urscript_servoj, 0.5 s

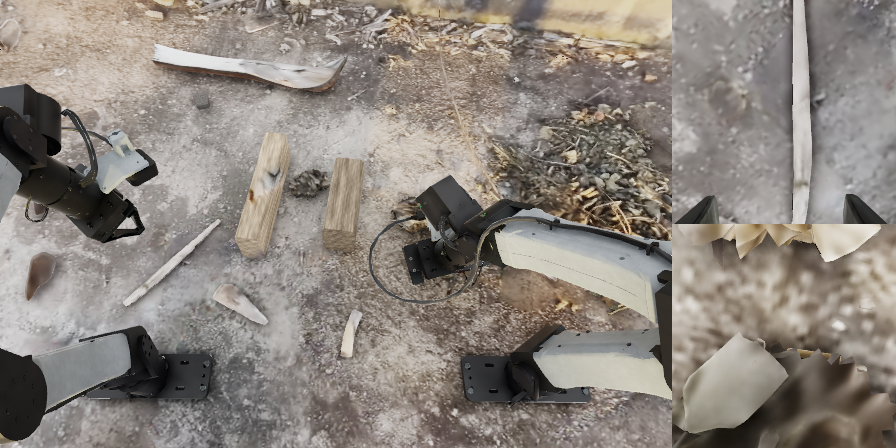R joints 35 78 35 -34 4 18, 205 -184 14, 23 7 -97, 27 -96 0, 93. L joints 14 70 65 -77 11 53, 213 329 163, 17 -15 -97, -64 -77 1, 47. Camera -80 -6 711, 46 1 -89, 1 -100 -1
servoj([0.6033, 1.3658, 0.6100, -0.5893, 0.0714, 0.3215]) # right
rq_move(14) # right
servoj([0.2382, 1.2216, 1.1258, -1.3385, 0.1897, 0.9188]) # left
rq_move(133) # left

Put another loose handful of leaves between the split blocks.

servoj([0.6121, 1.3788, 0.6040, -0.5824, 0.0726, 0.3189]) # right
rq_move(68) # right
rq_move(135) # left
